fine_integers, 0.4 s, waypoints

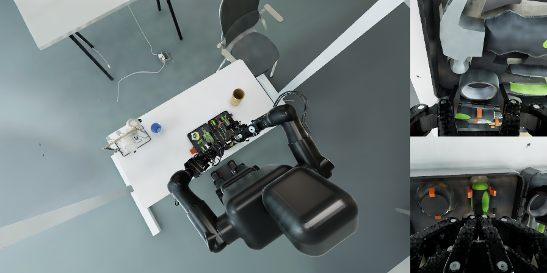R 287 -105 48, 8 16 -98, -1 99 16, 0. L 294 4 33, 12 -51 -85, 97 23 0, 52. Camera 259 119 1180, 13 -7 -99, -53 -85 -1
28747,-10516,4835,-89,30473,2447,0,29372,398,3254,16608,20914,-4758,5220

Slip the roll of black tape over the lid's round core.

29055,-10423,7130,1904,30523,2674,5125,29302,545,4080,16620,20924,-4758,6315
